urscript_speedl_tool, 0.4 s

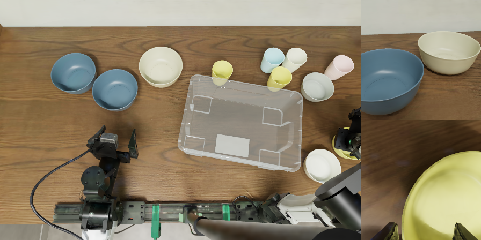R 572 827 217, 26 90 36, 95 -18 -24, 37. L -185 739 216, 14 13 98, 99 -3 -13, 93. Camera 904, 1 95 32, 100 -1 0

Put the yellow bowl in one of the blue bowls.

speedl(in_tool([-0.029, -0.020, 0.082, 0.01, 0.01, 0.00]), a=5) # right
rq_move(157) # right
speedl(in_tool([0.000, 0.000, 0.000, 0.00, 0.00, 0.00]), a=5) # left
rq_move(0) # left
